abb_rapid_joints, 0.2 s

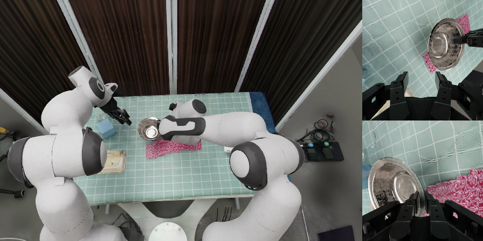R joints -22 32 49 -128 15 164 -34, 516 71 102, 5 51 -86, -8 -86 -51, 9. L joints -7 17 18 -117 -33 112 7, 522 249 167, -19 -48 -86, -32 -80 51, 45. Camera -17 -49 1189, 49 2 -87, 8 -100 2
T_ROB_R: MoveAbsJ [-21.8,32.0,48.9,-128.3,14.8,164.0,-33.8], vmax, fine, tool0;
T_ROB_R: g_MoveTo 8.9;
T_ROB_L: MoveAbsJ [-6.9,17.1,18.4,-117.3,-33.4,111.6,6.9], vmax, fine, tool0;
T_ROB_L: g_MoveTo 45.5;

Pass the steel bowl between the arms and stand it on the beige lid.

T_ROB_R: MoveAbsJ [-20.3,30.9,49.1,-129.4,15.4,165.4,-32.1], vmax, fine, tool0;
T_ROB_R: g_MoveTo 0.4;
T_ROB_L: g_MoveTo 45.6;
